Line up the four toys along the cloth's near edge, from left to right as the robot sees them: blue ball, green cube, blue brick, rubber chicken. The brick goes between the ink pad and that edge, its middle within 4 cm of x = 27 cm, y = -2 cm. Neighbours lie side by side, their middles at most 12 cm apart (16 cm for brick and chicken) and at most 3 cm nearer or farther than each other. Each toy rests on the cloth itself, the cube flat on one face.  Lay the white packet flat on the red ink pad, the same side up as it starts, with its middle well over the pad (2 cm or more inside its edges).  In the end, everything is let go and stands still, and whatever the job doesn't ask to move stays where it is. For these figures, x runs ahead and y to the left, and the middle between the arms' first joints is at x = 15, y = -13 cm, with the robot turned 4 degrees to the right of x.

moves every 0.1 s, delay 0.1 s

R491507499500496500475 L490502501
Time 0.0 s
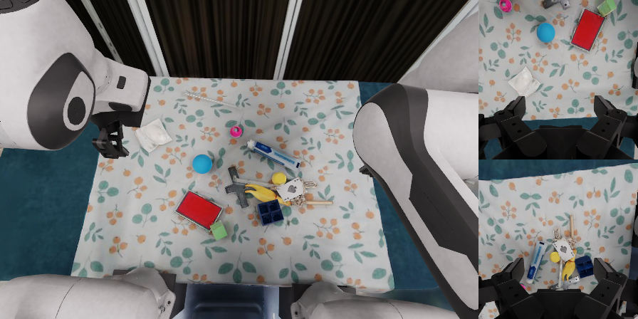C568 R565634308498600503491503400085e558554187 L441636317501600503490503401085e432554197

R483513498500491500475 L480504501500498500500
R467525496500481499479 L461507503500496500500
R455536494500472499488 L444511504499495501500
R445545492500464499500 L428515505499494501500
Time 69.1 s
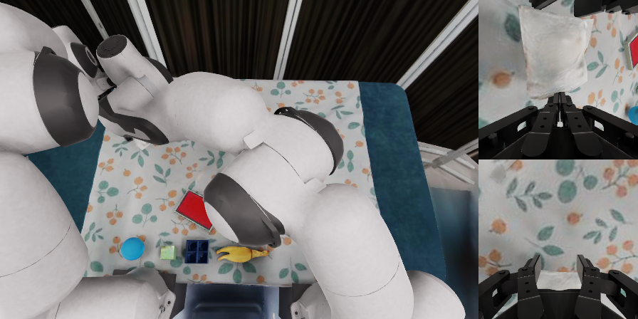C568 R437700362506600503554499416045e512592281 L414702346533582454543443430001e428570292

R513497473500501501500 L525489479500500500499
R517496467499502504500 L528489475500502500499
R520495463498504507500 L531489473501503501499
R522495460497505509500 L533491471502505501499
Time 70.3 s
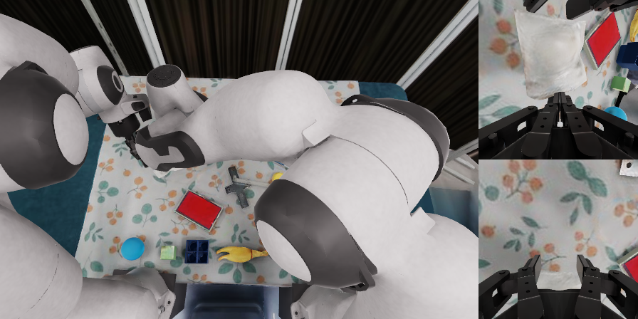C568 R458699335494600494541497409045e528567270 L433697323527580447531440426001e434558277

R510494471501505506500 L522499480503505501499
R512494468501506505500 L524500477502506501499
R514495465501508505500 L526500476503507502499
R509495472501506504500 L521500482503506502499
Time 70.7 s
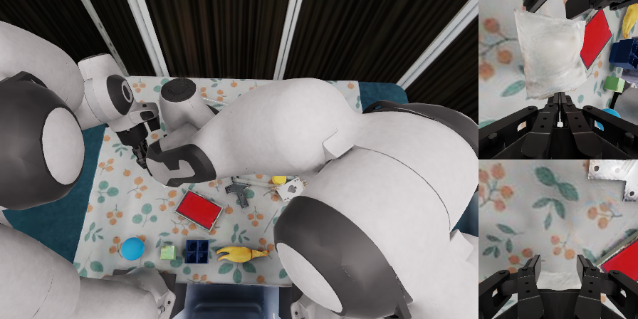C568 R464699326493600494536497407045e531562265 L438697316524580445526440424001e436555273

R512495469502507504500 L524500479503506502499
R514495467502508504500 L526500476503507501499
R509495474502506505500 L521500482503505501499
R511495470502506504500 L524500479503505501499
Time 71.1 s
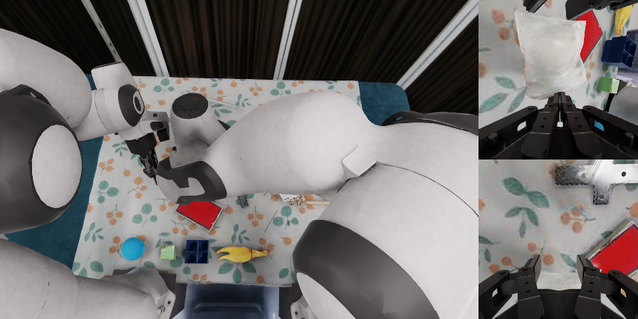C568 R470699317492600495529497404045e534558260 L444697309520580444521440423001e437553269

R513496468502507504500 L526501476503506501499
R508496475502506504500 L521501482503505502499
R511498472502506504500 L524503479503505502499
R512499471502506504500 L525504478504505501499
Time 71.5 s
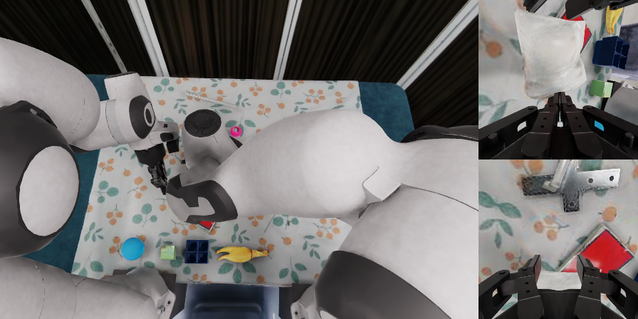C568 R476699309492600495524497403045e537554254 L449697302517580442516440422001e438551265

R508498477503505504500 L521504483504504501499
R508501478503504504500 L522506483504503501499
R507502480503504504500 L521508485503502501499
R507503482503503503500 L521509486503501500499
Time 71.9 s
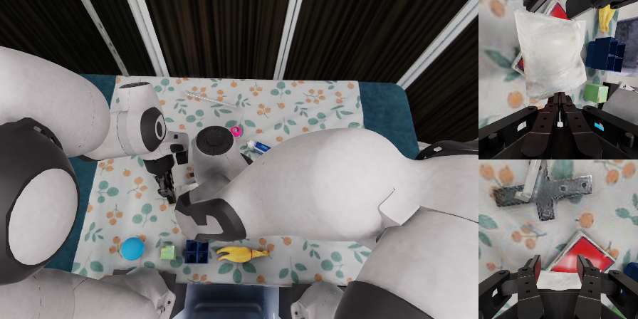C568 R481701301491599495519497402045e539552250 L453698295513580442512440421001e440550262

R503502488502502503500 L517507491503500500499
R501504493502501503500 L515509494503499500499
R498505496503501503500 L513511497503498500499
R497507498503500503500 L512512498503498500499
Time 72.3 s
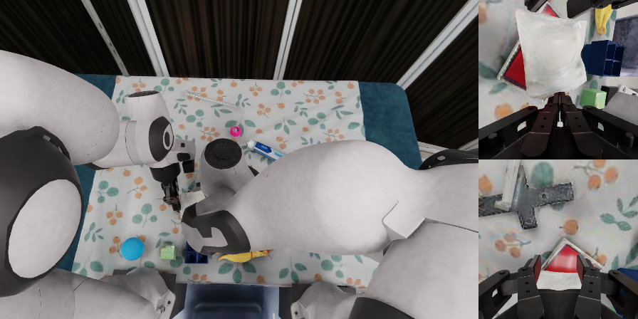C568 R485702296491599495517497401045e539551248 L457700291512580442511441420001e441550262

R496508499502500503500 L511513498503498500499
R495507500502500503500 L510512499
R493509502502500503500 L508513501
R492511503502499503500 L507515502
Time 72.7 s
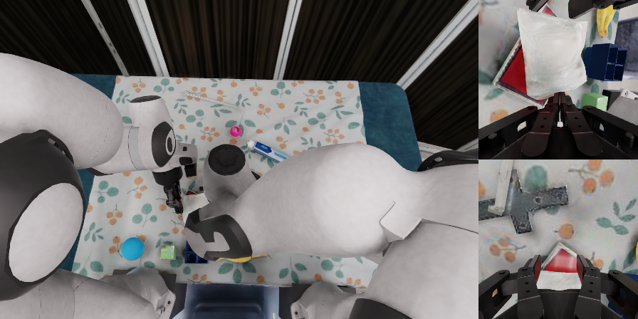C568 R486704294491599496516498401045e539551249 L458702290512581443511442420001e441550262

R492512504502499503500 L507517503
R491512504501499503500 L506516503
R491510504501499503500 L506514503
R491507505501499503500 L506511504
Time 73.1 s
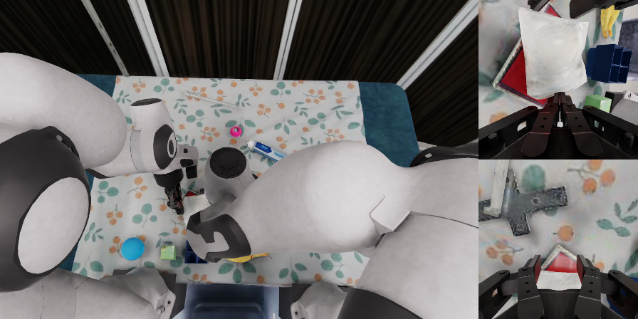C568 R486706294490599496516498401045e538552250 L458704289512581443512442420001e442551263

R491505506502499503500 L506509505
R491504507502499503500 L506508505
R491504507502499503500 L506507505
R491503505 L506506504
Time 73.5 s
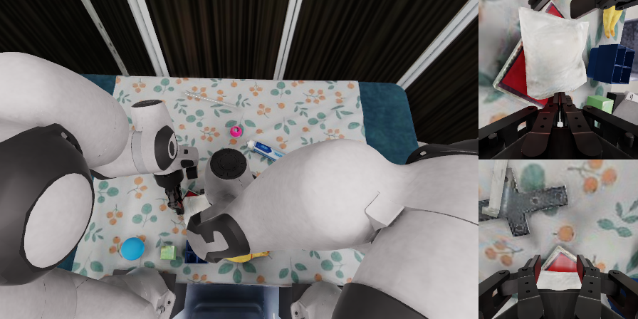C568 R486707294490599497516499401045e538553251 L458705289512582444513442419001e442551264

R491502504 L506504503
R491501503 L505503503
R491500504 L505502504
R491499504 L505501504
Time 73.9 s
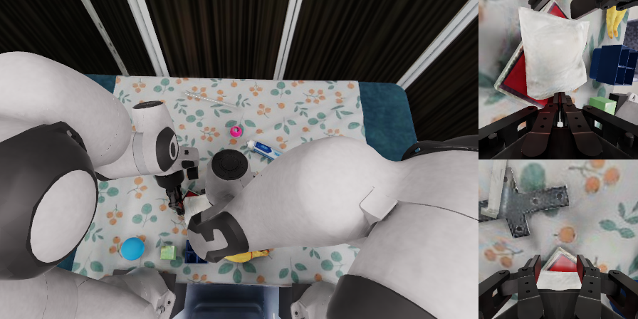C568 R486707294489599497516499401045e538553252 L458706289512582444513443419001e443552265

R491499504 L505501504
R491499504 L505501504
R491499504 L505501504
R491499504 L505501504
R491499504 L505501504
R491499504 L505501504
R491499504 L505501504
R494499504 L503501503
R497499505 L501501503
R500499505 L498501502
R504499506 L495501502
R507498506 L492500501
R510498505 L489499500
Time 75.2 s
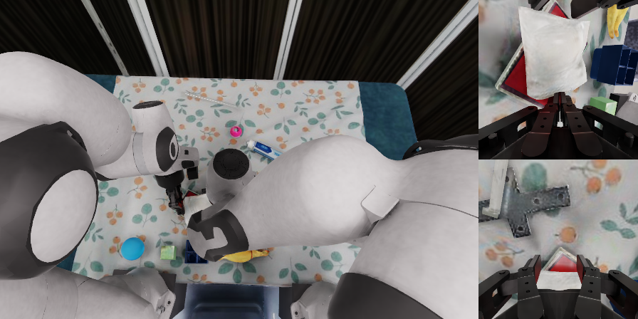C568 R486707295488599497516499401045e538553252 L458706290512582444513443419001e443552265

R512496505 L487497499
R514494505 L486495498
R516483506 L486485499
R517472506 L486475500
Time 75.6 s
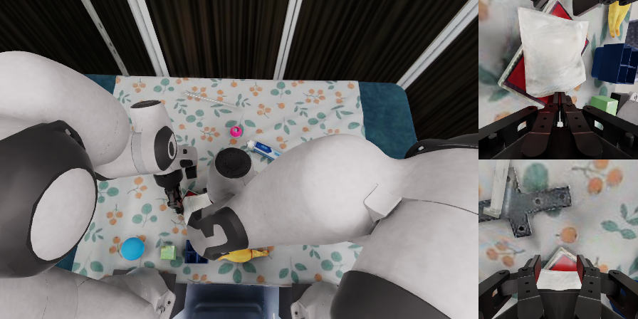C568 R486707295487599497517499401045e539553252 L458706290513582445514443419001e442551264

R527455507501503497500 L483460507505503500499
R536441508500505495500 L480448512511505501499
R552431510501510491500 L475443520523507503499
R566427513502515489500 L471441522532508504499
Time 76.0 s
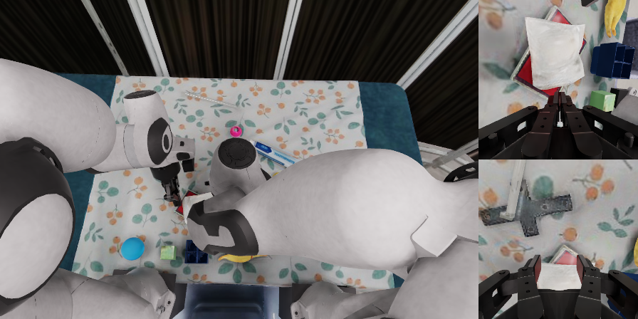C568 R489697297488599497515498401045e544549243 L456698296512586450510449414001e439549256

R573434513503515489540 L468445523537508506540
R574443511503513490540 L466450523539508507540
R565457507502509492536 L467458522532507506540
R556468504501506494527 L467464522526505506540
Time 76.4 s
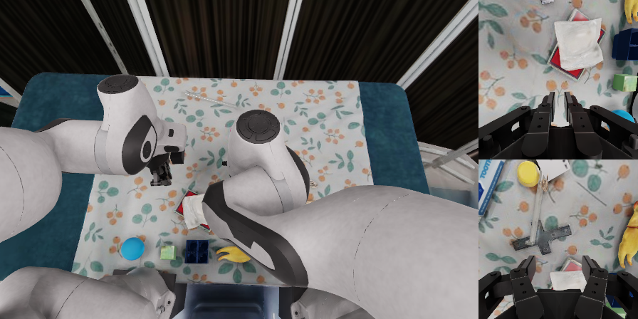C568 R504679302496600499504499400062e553545223 L451683308505598482503482402018e433545231

R540480501501504496518 L470473518515503505540
R528489499500502497509 L472480516508502504540
R521495498 L478490508503501504540
R518498498 L482496503501501503534
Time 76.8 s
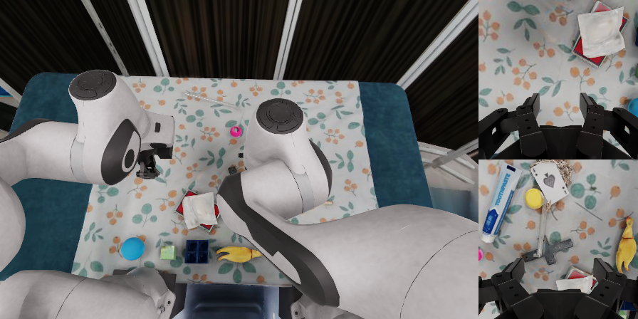C568 R512673303498600500499500400085e557546215 L446673316503600500501500400055e430547218

R517499498 L485500498499502503525
R517498499 L485502496499502503516
R515498499 L485503495499502503506
R510497500 L485503495499502503500
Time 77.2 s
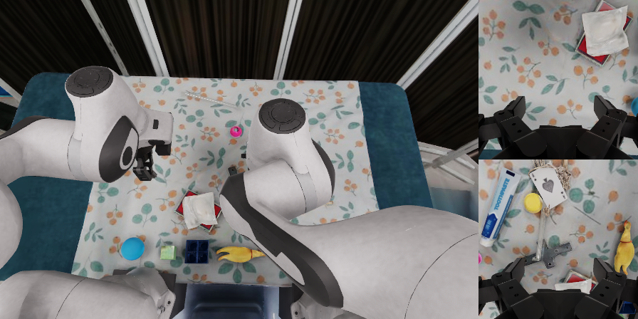C568 R514673303499600499499499400085e557546214 L445672317503600501501501400085e430547217

R505498499 L487503495499501503500
L491503495
L496502495
L499501496
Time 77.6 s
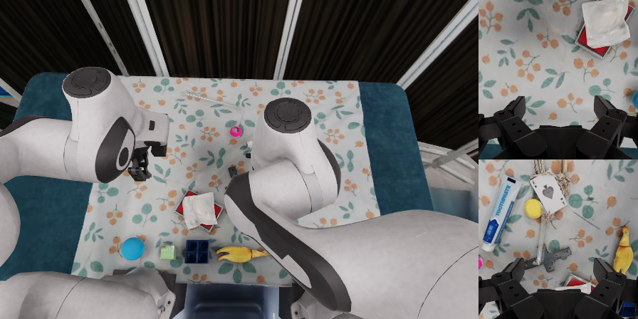C568 R516673303500600500499500400085e558546213 L442673317500600501500501400085e431547217

L501500497
hold
hold
hold
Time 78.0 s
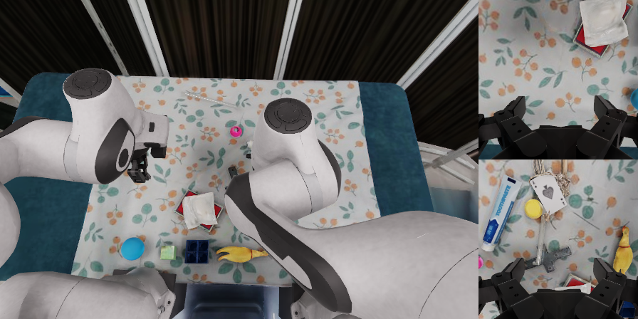C568 R517673302500600500499500400085e558546212 L441673316500600500500500400085e431547217

hold
hold
hold
hold
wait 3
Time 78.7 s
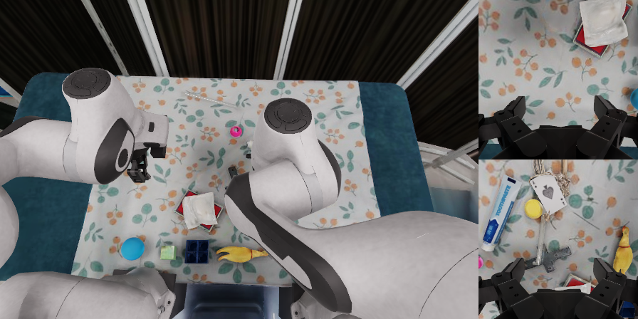C568 R517673302500600500499500400085e558546212 L441673316500600500500500400085e431547217

hold
hold
hold
hold
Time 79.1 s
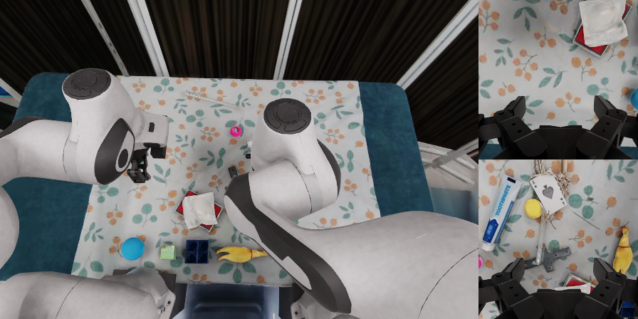C568 R516673302500600500500500400085e558546212 L442673316500600500500500400085e431547216

hold
hold
hold
R499499502
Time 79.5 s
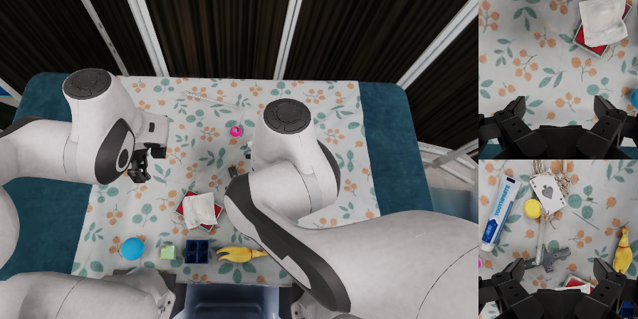C568 R516673302500600499500499400085e558546213 L442673316500600500500500400085e431547216

R499499502
R499499502
hold
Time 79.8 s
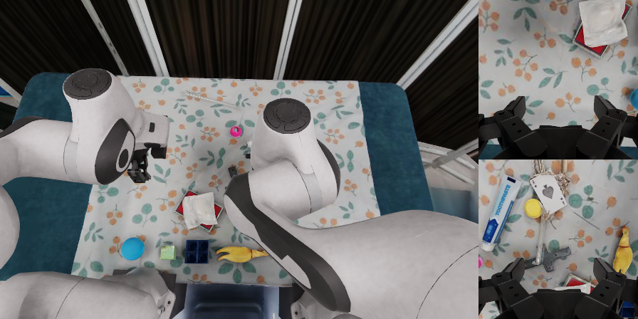C568 R516673302500600500500500400085e558546213 L442673316500600500499500400085e431547216

done
